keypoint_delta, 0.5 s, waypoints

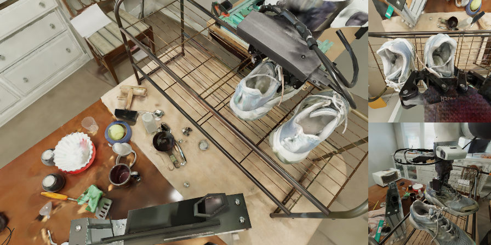R 196 377 309, 0 100 3, -64 -2 76, 73. Camera 790, -1 89 46, 100 1 0

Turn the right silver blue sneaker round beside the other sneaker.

R501529492478498524526502462
